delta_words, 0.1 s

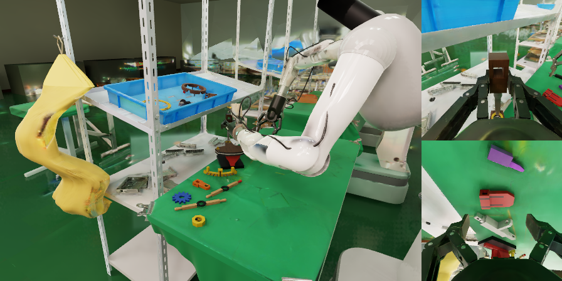R 308 482 1360, -37 90 -24, 73 11 -68, 91. L 89 350 1185, -14 8 99, 99 0 14, 28. Camera 551, 0 35 94, 100 0 0

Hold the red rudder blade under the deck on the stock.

R left 1 down 5 near 1 tipaway 0 open 1 L right 0 close 13
